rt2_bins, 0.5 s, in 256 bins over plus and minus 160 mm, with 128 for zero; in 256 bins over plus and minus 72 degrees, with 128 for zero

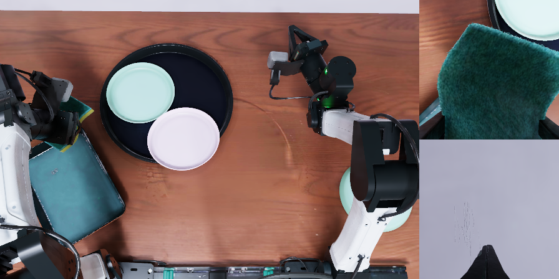R 561 -176 185, 93 38 3, -2 -2 100, 0. L 321 343 169, 39 -9 -92, -21 -98 1, 56. Camera 25 41 893, 34 -2 -94, 0 -100 2

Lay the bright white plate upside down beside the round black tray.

0 128 129 127 128 128 128 229 128 128 128 128 128 128 209
